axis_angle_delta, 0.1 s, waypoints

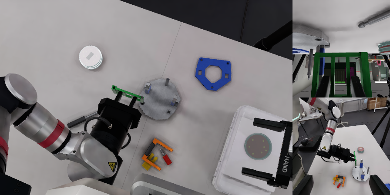R 242 -175 396, -7 94 -33, 99 2 -14, 88. L 289 122 95, 83 -3 -56, 3 100 -1, 31. Camera 165 19 1067, 15 5 -99, 33 -94 0

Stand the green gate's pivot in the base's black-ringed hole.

left position: 0.1 -0.2 -0.6; rotation: -0.27 0.91 0.33 0.2; gripper: 0.0
